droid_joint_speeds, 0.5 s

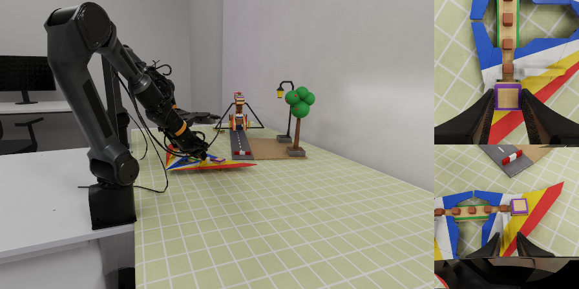R joints 40 74 -23 87 -8 -81, 250 -125 62, 58 33 -74, 51 -86 1, 24. L joints -44 91 -51 -7 38 15, 218 52 56, 16 -22 -96, -84 -55 -1, 31. Camera 32 -842 319, 35 89 -28, 93 -36 1

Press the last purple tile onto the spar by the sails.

[0.00, 0.00, 0.00, 0.00, 0.00, 0.00, 0.76, -0.01, 0.03, 0.02, 0.00, -0.05, 0.00, 1.00]
